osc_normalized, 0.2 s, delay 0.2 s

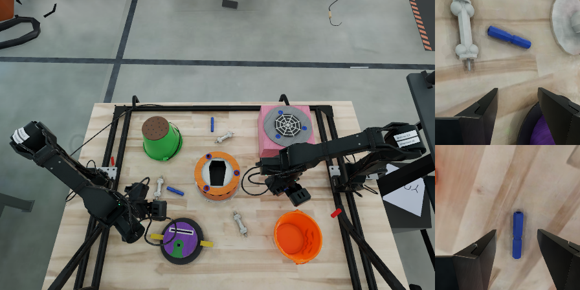R -14 -231 58, -11 -5 -99, 90 42 -12, 39. L -82 230 68, 27 -49 -83, -19 -87 46, 39. Camera -254 5 919, 44 1 -90, -1 -100 -2

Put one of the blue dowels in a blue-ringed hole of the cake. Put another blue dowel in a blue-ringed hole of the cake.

[0.000, 0.000, 0.000, 0.000, 0.000, 0.000, -0.01, 0.062, -0.016, -0.005, 0.035, 0.109, 0.195, 0.01]
